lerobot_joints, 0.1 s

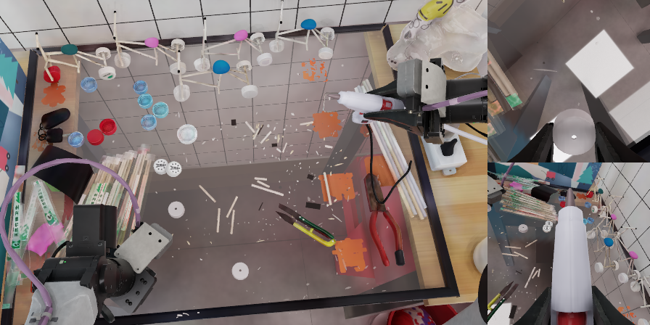R joints -17 103 95 -83 -65 -108, 357 -181 282, 26 87 -43, 95 -15 27, 24. L joints -2 70 28 -39 8 38, 192 199 37, 16 -15 -98, -65 -76 1, 28. Camera 56 28 853, 38 -3 -93, -8 -100 0
{"right_j1.pos": -17.1, "right_j2.pos": 102.7, "right_j3.pos": 94.8, "right_j4.pos": -82.6, "right_j5.pos": -64.6, "right_j6.pos": -107.9, "right_grip.pos": 26, "left_j1.pos": -2.5, "left_j2.pos": 70.4, "left_j3.pos": 28.4, "left_j4.pos": -38.7, "left_j5.pos": 8.1, "left_j6.pos": 37.5, "left_grip.pos": 32}

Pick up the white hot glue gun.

{"right_j1.pos": -17.1, "right_j2.pos": 102.7, "right_j3.pos": 94.8, "right_j4.pos": -82.6, "right_j5.pos": -64.6, "right_j6.pos": -107.9, "right_grip.pos": 10, "left_j1.pos": -1.9, "left_j2.pos": 71.7, "left_j3.pos": 27.0, "left_j4.pos": -36.3, "left_j5.pos": 7.1, "left_j6.pos": 37.7, "left_grip.pos": 25}
